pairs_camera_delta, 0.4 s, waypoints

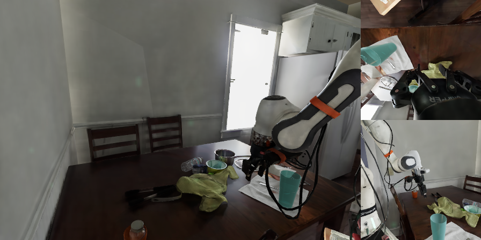R 309 237 737, -2 91 41, -91 15 -37, 64. Camera 586, 3 -98 -21

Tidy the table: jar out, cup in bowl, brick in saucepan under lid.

position x=-171 y=+16 z=-58 rotation rx=-4.7 ry=-13.1 rz=-4.4 grip=-1
